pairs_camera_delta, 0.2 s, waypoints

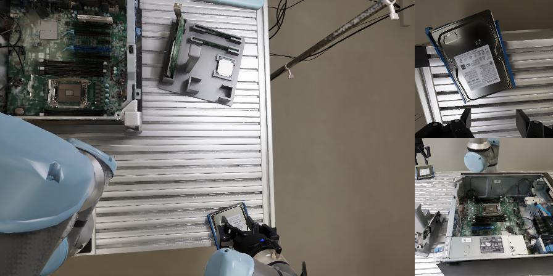R 72 208 781, -24 -25 94, -96 -6 -26, 62. Camera 867, 20 -8 -98

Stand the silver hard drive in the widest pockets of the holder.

position x=+13 y=+35 z=-20 rotation rx=+10.9 ry=-8.7 rz=+19.3 grip=+1
